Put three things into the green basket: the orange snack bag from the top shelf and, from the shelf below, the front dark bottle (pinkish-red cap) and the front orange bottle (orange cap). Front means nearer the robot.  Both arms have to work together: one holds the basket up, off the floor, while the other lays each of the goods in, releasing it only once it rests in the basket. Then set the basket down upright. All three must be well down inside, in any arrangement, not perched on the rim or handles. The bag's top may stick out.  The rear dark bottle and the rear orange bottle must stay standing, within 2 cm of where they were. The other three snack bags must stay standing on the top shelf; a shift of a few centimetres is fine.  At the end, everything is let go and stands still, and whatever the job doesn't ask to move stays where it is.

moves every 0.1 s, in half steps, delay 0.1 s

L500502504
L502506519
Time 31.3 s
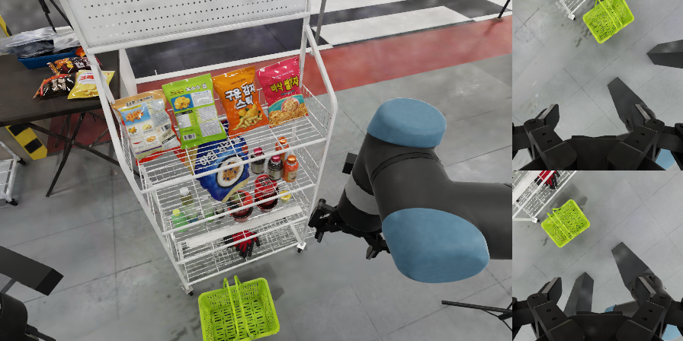C549 R541629310498600497593501464085 L425625268501600501594499465085

L505514538502498501500
L507524562503496504500
L510534581504496505500
L515544599504494505500
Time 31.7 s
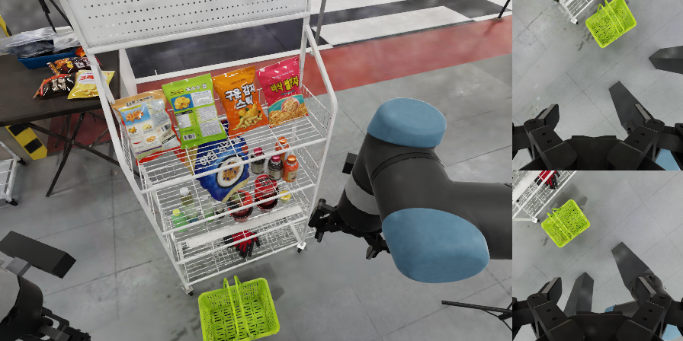C549 R541629310498600497593501464085 L426627276500600503594501466085

L519556613504494505500
L523568626504492506500
L529582636505492507500
L538594645506492505500
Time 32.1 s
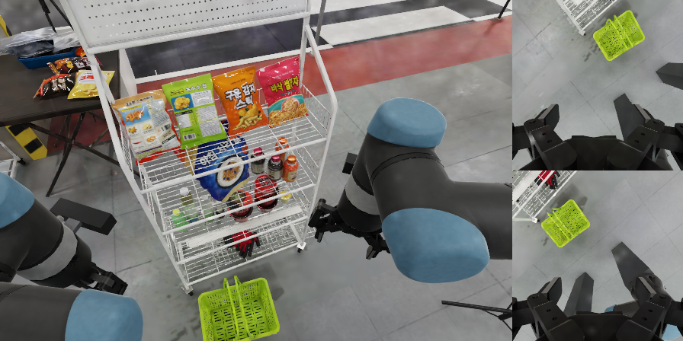C549 R541629310498600497593501464085 L430637298497600506595505470085

L546608649508492506500
L552622650508490506500
L557636648510488507500
L564648643511488505500
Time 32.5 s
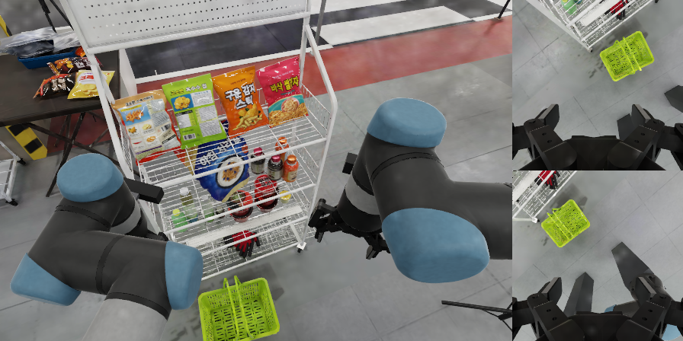C549 R541629310498600497593501464085 L439656325492599512597510477085

L571662635512488504500
L574674623512488504500
L576684611513488505500
L579692596513486505500
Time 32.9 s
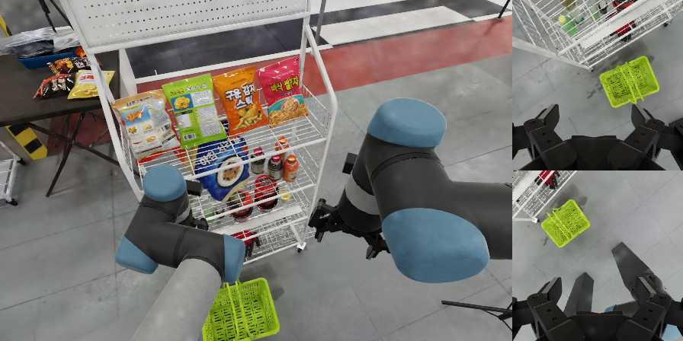C549 R541629310498600497593501464085 L452685351489597520598514485085

L581698579514486503500
L578704562515486501500
L575706543515488501500
L570704526515488501500
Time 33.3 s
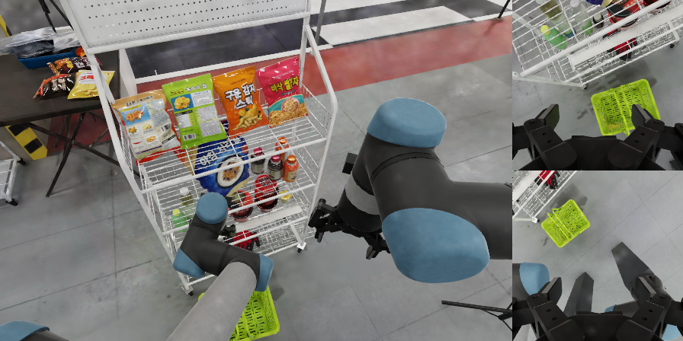C549 R541629310498600497593501464085 L466720366486595529599516495085

L565702508514486498500
L558696491514486498500
L550690476515486497500
L541680463515488497500
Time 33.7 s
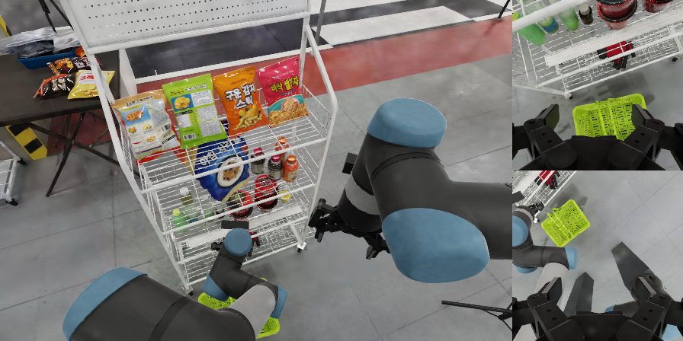C549 R541629310498600497593501464085 L479755368484591538599515505085

L532670451515488497500
L525658443513490496500
L515646436513490496500
L508634432512490495500
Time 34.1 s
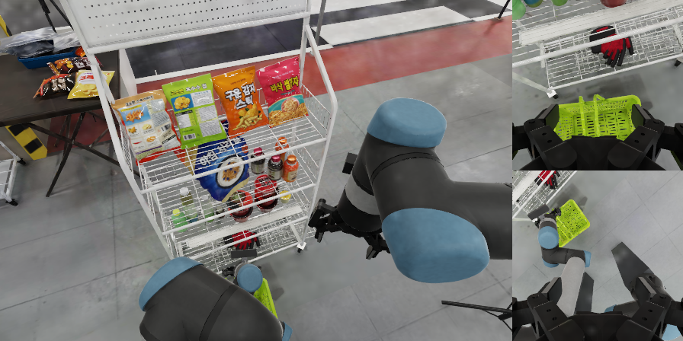C549 R541629310498600497593501464085 L485785360484587546598511514085

L500620428512490495500
L495606430510492494500
L491592430509492496500
L488578436508494497500
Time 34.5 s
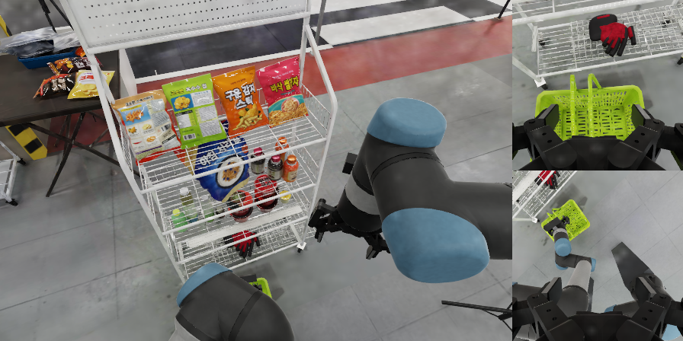C549 R541629310498600497593501464085 L486805349485584552598505520085

L487564442508494497500
L485552450506496496500
L486542457504496497500
L488532467503496499500
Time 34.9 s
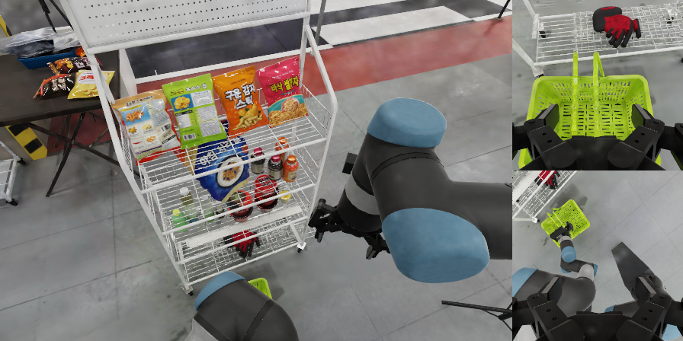C549 R541629310498600497593501464085 L484816340486581556597501524085

L491520478
L493510487
L495506493
L496504494
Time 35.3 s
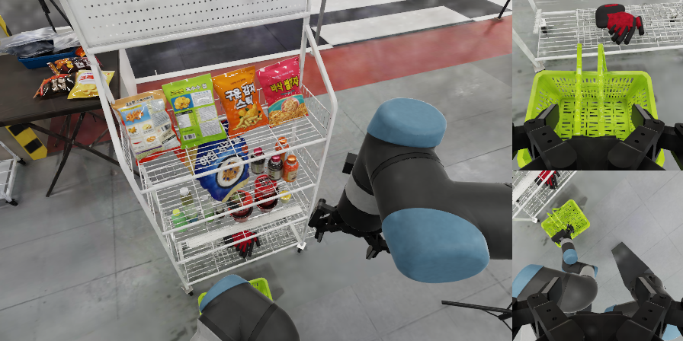C549 R541629310498600497593501464085 L484819337485581557597500525085

L496504494
L496504494
L496504495
L496504495
L497502496
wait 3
L492530516
L476584546
L468606558
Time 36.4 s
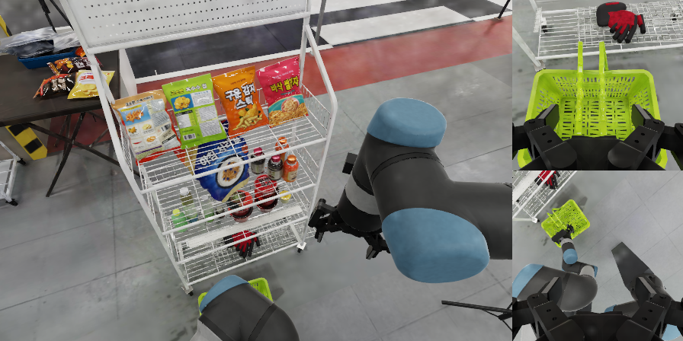C549 R541629310498600497593501464085 L483820337485581557597501525085

L477570536
L491522509
hold
hold
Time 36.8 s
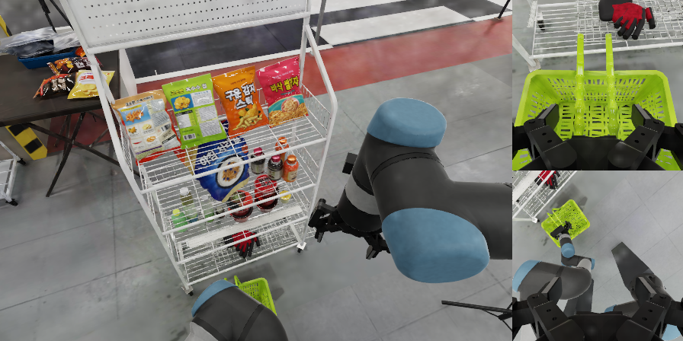C549 R541629310498600497593501464085 L479833344485581557597501525085

hold
L502500501499502497460
L502500501501502498460
L499500502500502500460
L499500502500500500460
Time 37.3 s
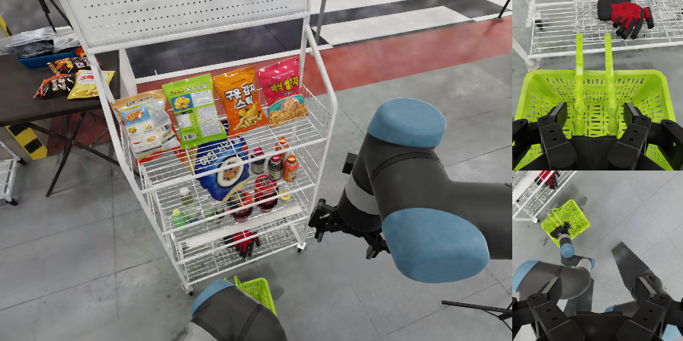C549 R541629310498600497593501464085 L479833344486581557597500525059

L500500500500500500460
L502498501500500500461
L501498503500500500475
L501498503500500500481
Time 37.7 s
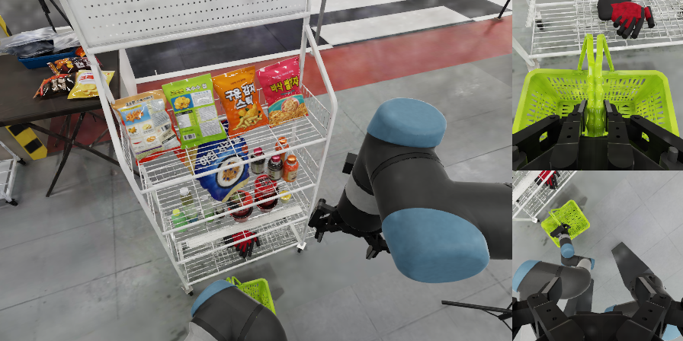C549 R541629310498600497593501464085 L479834344485581557597500524019

L501498503500500500481
L501498503500500500481
hold
L501498503
L501498503
L501498503
L501470503
L501444503
L499402502
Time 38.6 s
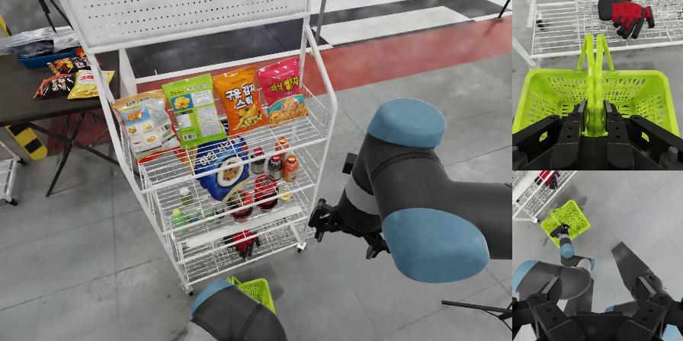C549 R541629310498600497593501464085 L479833343485581557597500524019

L496378503
L489360499503502499490
L485360499503504499490
L478364495501506498490
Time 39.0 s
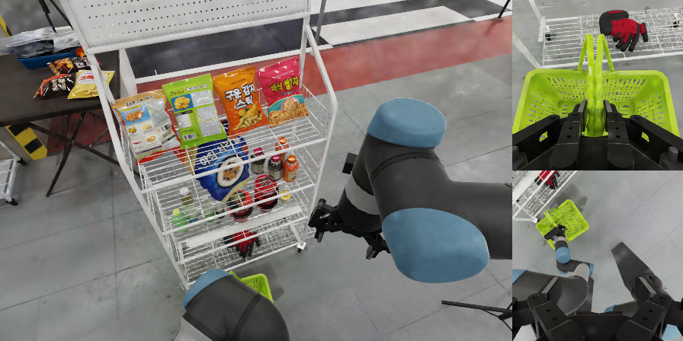C549 R541629310498600497593501464085 L477811342485581556597501524019

L476364494501506498490
L474364494501506498490
L475362492503506499490
L474362494503506499490
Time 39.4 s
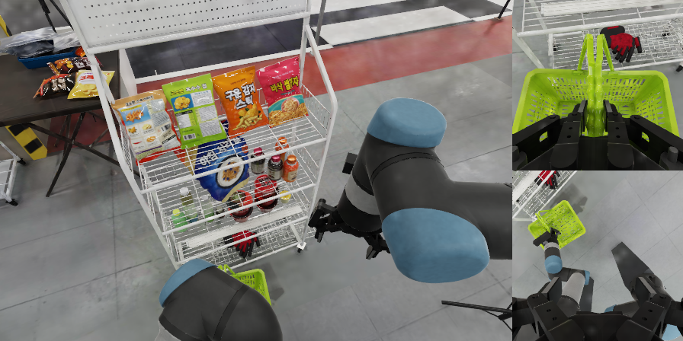C549 R541629310498600497593501464085 L473791340488582557598501521019

L475364492503506499490
L474364494501506498490
L473364491501506498490
L473362491501506498490
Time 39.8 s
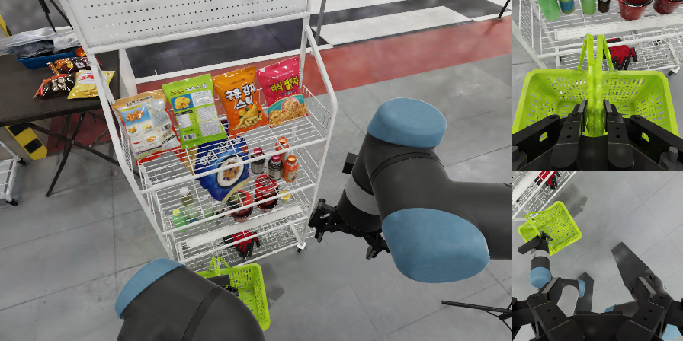C549 R541629310498600497593501464085 L467764338490581557599500516019

L474364489503506499490
L473364491503506499490
L471364490503506499490
L471364490501506498490
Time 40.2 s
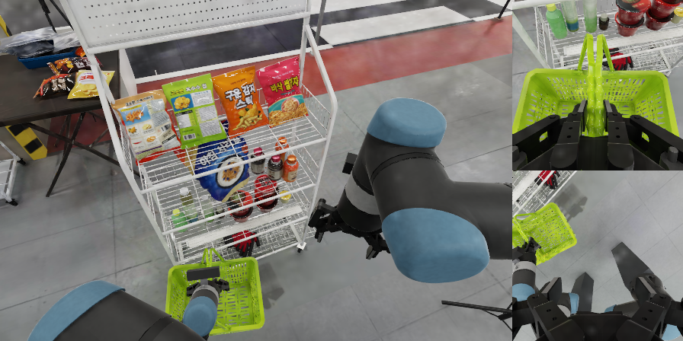C549 R541629310498600497593501464085 L462740335493581558599500513019

L472364488501506498490
L483412494
L492458498
L499494502
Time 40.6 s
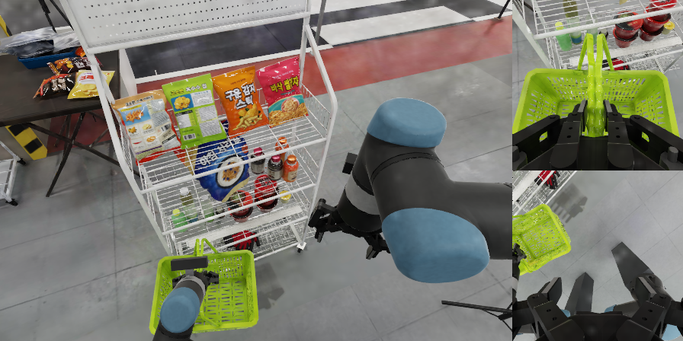C549 R541629310498600497593501464085 L458721334495581558600499510019

L502494501
L502496501
hold
L499496502
L501496503
R500502504
R500504518502498501500
R501510538504498502500
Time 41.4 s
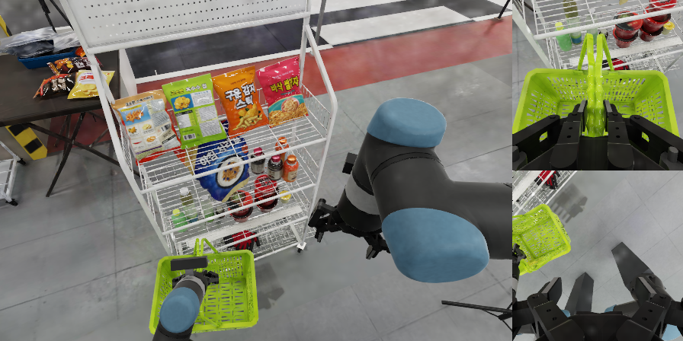C549 R541629310498600497593501464085 L458721334495581558600499509019

R500514561507496504500
R499522580510494503500
R499528598512492504500
R500536614513492505500
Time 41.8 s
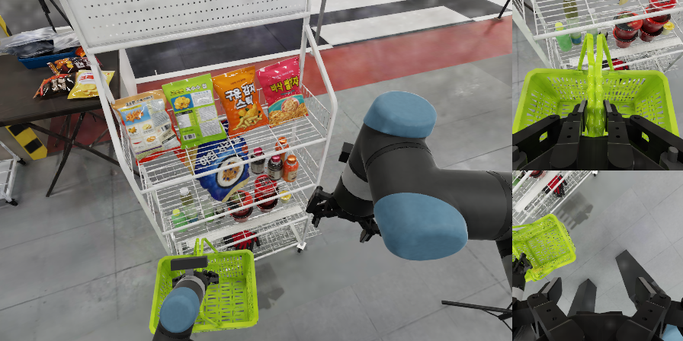C549 R541632322496600502594504467085 L458721334495581558600499509019

R500542628515490505500
R501550640517488506500
R503556648520486505500
R506564651520486505500
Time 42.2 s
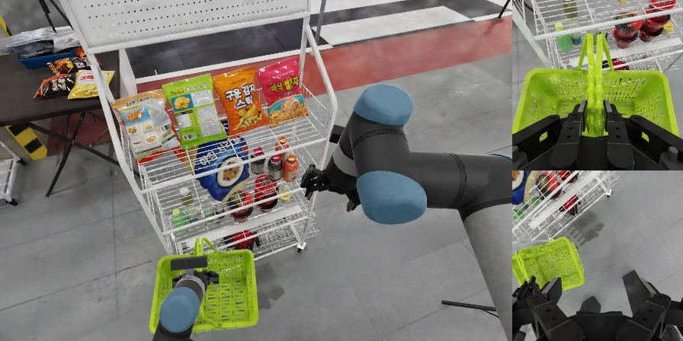C549 R541639345492599512596511474085 L458720334495581558600499509019

R507572654522486505500
R509580655522486505500
R509586655525484504500
R509592650523482503500
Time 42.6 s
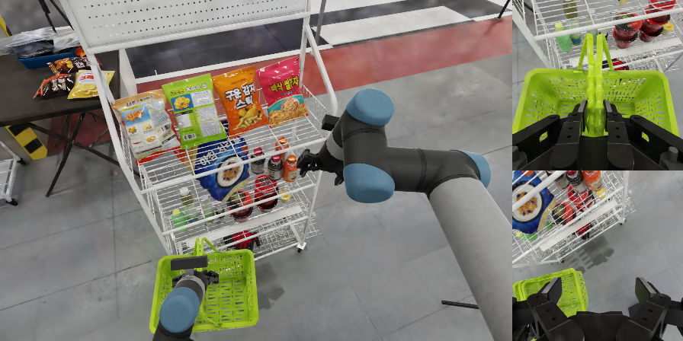C549 R543652373488596525597517484085 L458720334495581558600499509019

R510600644526482502500
R512604636526482502500
R513606625527484500500
R513610616527482500500
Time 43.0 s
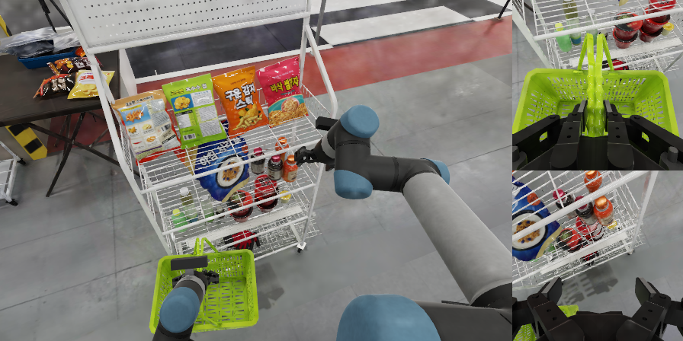C549 R544670399483590539598519499085 L458720334495581558600499509019

R512612605528482498500
R512612591526482497500
R510610577525484495500
R509608565525484495500
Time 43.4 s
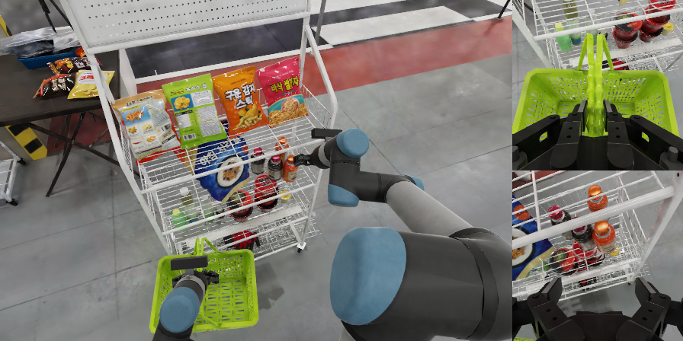C549 R546690418479583552598517513085 L458720334495581558600499509019

R509606554525484495500
R508602542524484497500
R507596530522486496500
R506588523521488495500
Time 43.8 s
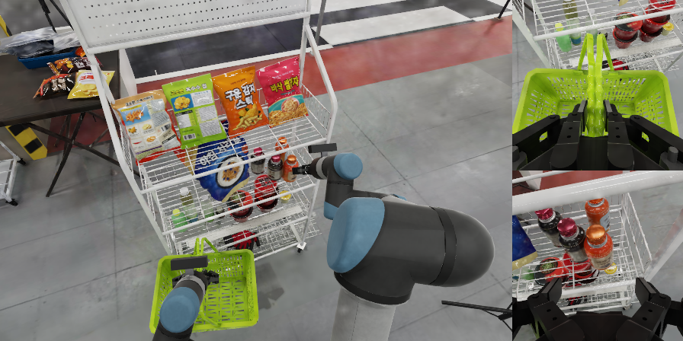C549 R547708428475574562596511525085 L458720334495581558600499509019

R503582515519490494500
R503574508516490495500
R503564504515490497500
R502554501513492496500
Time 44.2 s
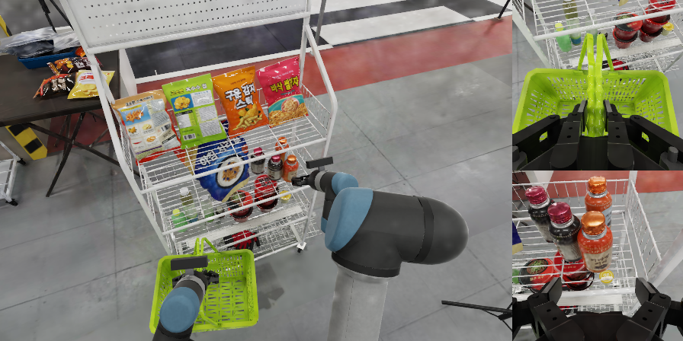C549 R548722430473567569594505533085 L458720334495581558600499509019

R503544499511494496500
R502532496506496496500
R501520498
R501512498
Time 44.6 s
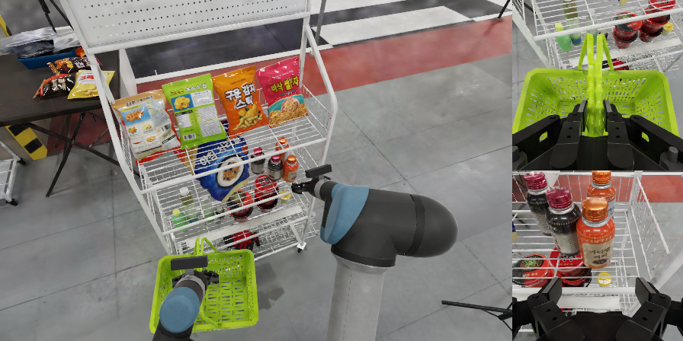C549 R548728430472563572593501536085 L458720334495581558600499509019

R500508500
hold
hold
hold
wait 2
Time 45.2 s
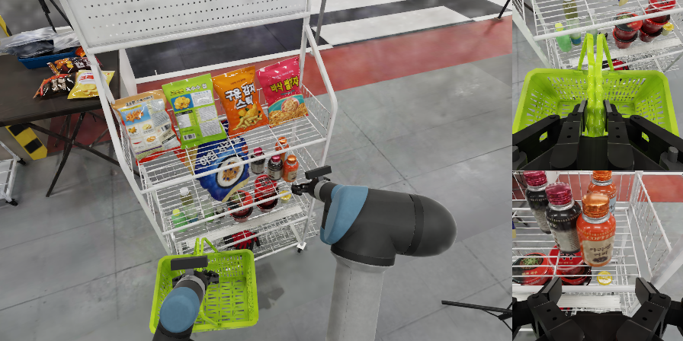C549 R548729430472563572593500536085 L458720334495581558600499509019

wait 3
R498504513
R487516543495500497500
R474528579487500495500
R459536603479500492500
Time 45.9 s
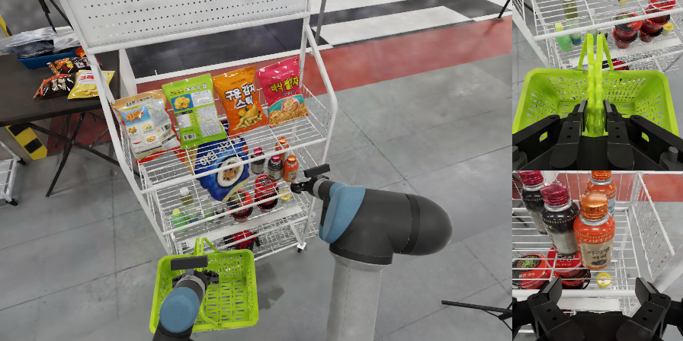C549 R547731435472565571593500536085 L458720334495581558600499509019

R452536603479500492500
R452530586481500493500
R466520554487500495500
R482510522492500498500
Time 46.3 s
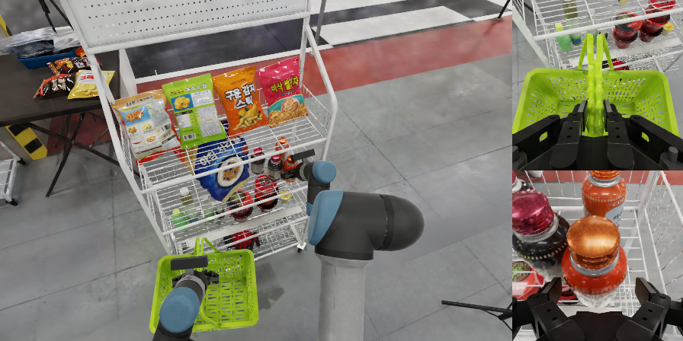C549 R539737452476574563593500536085 L458720334495581558600499509019

R494504504
hold
hold
hold
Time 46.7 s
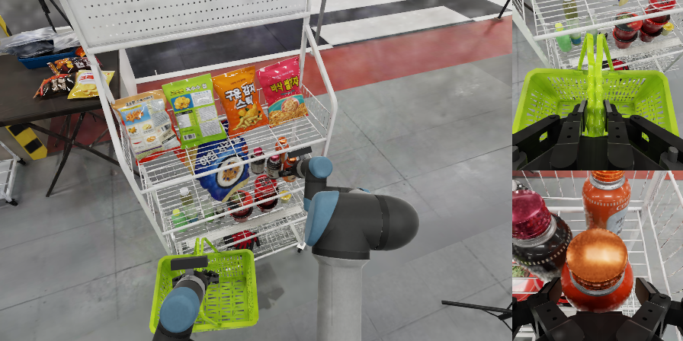C549 R538738454476576561593500537085 L458720334495581558600499509019

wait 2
R500500500500500500460
R500500500500500500460
R500500500500500500460
R500500500500500500460
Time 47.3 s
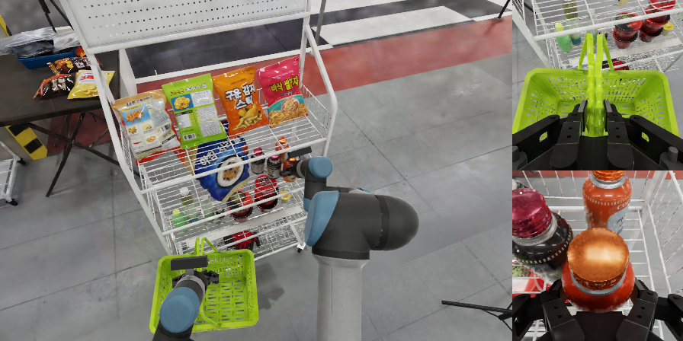C549 R538738454476576561593500536065 L458720334495581558600499509019

R500500500500500500460
R500500500500500500460
R500500500500500500460
hold
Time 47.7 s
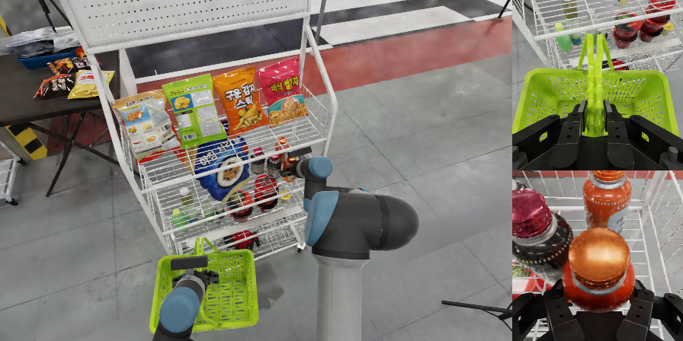C549 R538738454476576561593500536062 L458720334495581558600499509019

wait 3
R501496498
R501490494
R505484485
R508480479
R512474477
R514470478
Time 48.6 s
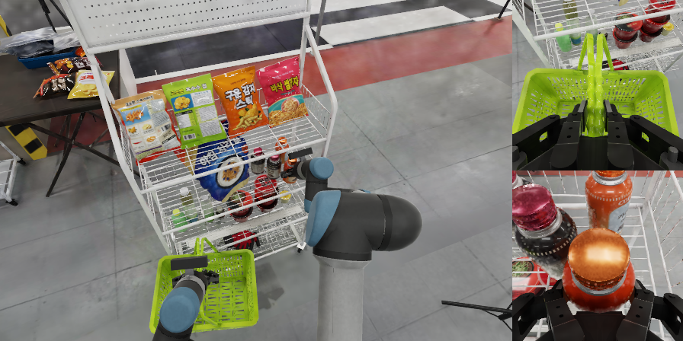C549 R538737451476576560593501537062 L458720334495581558600499509019

R511474488
R508480497
R504486505
R504486505
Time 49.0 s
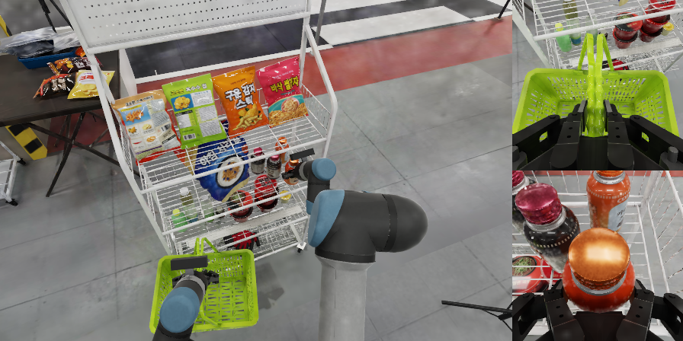C549 R539735448476576560593501537062 L458720334495581558600499509019

R503490504
R501494503
R502496501
hold
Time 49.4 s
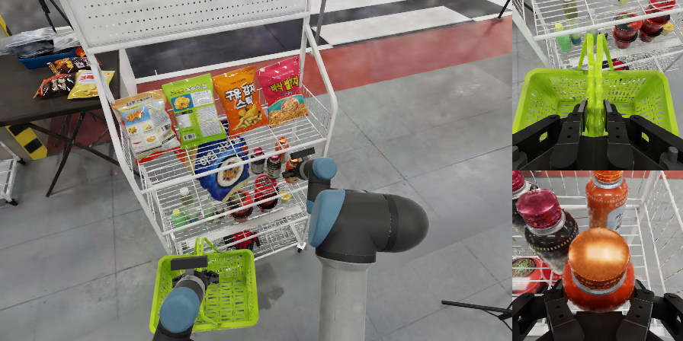C549 R540733448476576561593500537062 L458720334495581558600499509019

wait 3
R496498495500498500490
R480496478499490497490
R457494451496478494490
R433494419493466492490
R414492391489456490490
R400490366489448490490
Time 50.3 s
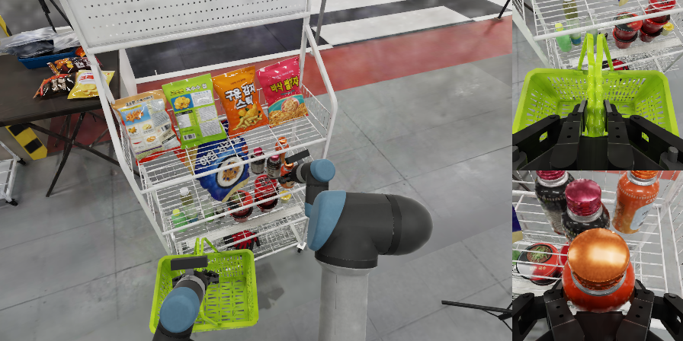C549 R532732439470578555587498550062 L458720334495581558600499509019

R394488343491442491490
R391486321492438494490
R391486303494434495490
R395484292495432497490
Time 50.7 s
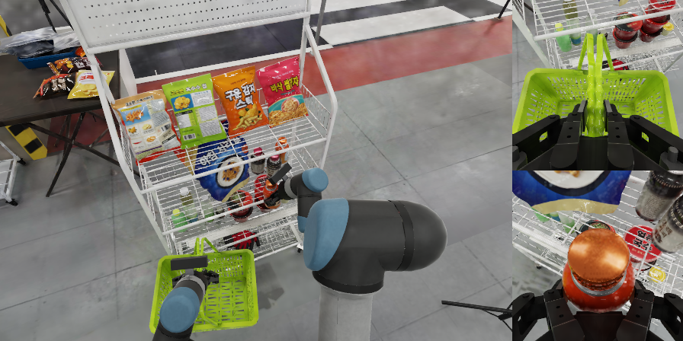C549 R513730410458583537563497578062 L458720334495581558600499509019

R405486286496434500490
R416486287496436503490
R426488292497440505490
R438488305499446506490
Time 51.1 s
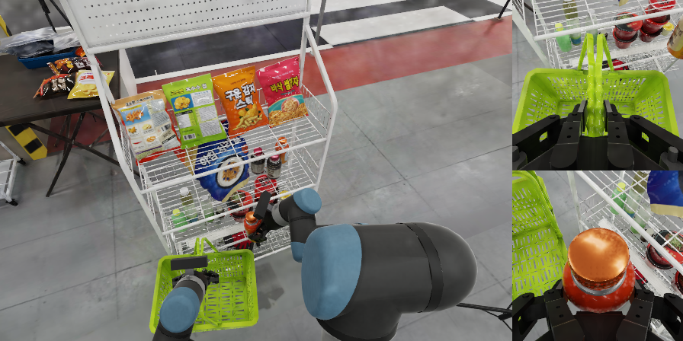C549 R497727371447583515526499597062 L458720334495581558600499509019

R449490326498454508490
R462492355498462508490
R473496390499472506490
R484498429500484504490
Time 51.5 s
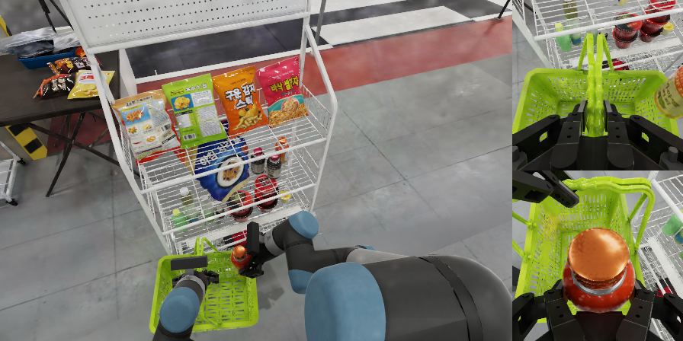C549 R488725342441580499498500600062 L458720334495581558600499509019

R493502465499492502490
R497502487
R498504495
R497502496
